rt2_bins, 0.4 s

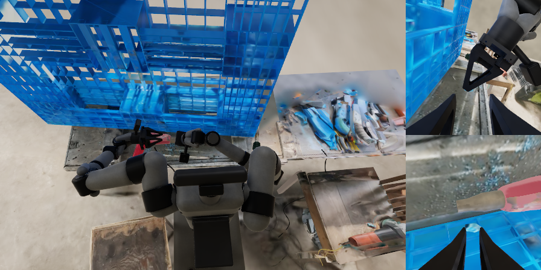R 352 99 114, 35 24 -90, 10 95 29, 14. L 357 206 164, -1 -100 0, -97 1 26, 34. Camera -181 26 1202, 46 -2 -89, -6 -100 -1

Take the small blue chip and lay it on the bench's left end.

0 136 153 166 175 147 128 231 129 114 128 127 128 129 157
